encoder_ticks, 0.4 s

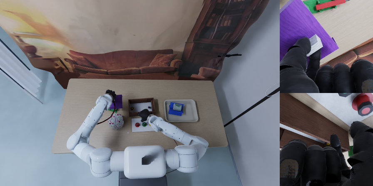R joints -67 -52 30 -110 -55 18 27, 394 -7 89, -15 53 -84, -98 -17 7, 34, tips 5 -127 191, 5 -169 193, -5 -135 119, 4 -134 105, 26 -135 103. L joints 52 -42 -53 -101 51 2 -56, 526 230 203, -13 -27 -95, 99 3 -15, 11, tips 23 140 187, 22 163 182, -2 143 106, 14 142 90, 39 133 86. Camera -103 27 1410, 50 -2 -87, -4 -100 0
1284,1460,2395,800,1417,2258,2355,34,5,-127,191,5,-169,193,-5,-135,119,4,-134,105,26,-135,103,2640,1567,1443,897,2626,2074,1410,11,23,140,187,22,163,182,-2,143,106,14,142,90,39,133,86

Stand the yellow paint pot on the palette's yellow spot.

1321,1336,2409,895,1406,2344,2372,36,5,-128,190,5,-168,193,-6,-136,119,4,-134,105,26,-135,103,2641,1567,1443,897,2626,2074,1410,0,23,140,187,22,164,183,-2,143,106,14,142,90,39,133,86
